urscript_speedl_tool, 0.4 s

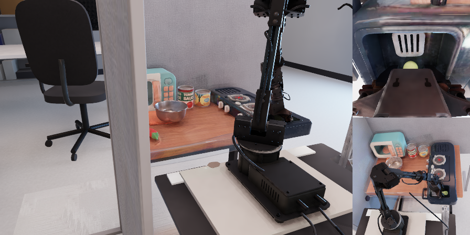R 347 335 777, 34 93 12, -34 0 94, 34. Camera 366, 0 38 92, 100 0 0

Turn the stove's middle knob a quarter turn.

speedl(in_tool([-0.012, 0.001, -0.037, 0.00, 0.03, 0.00]), a=5)
rq_move(80)
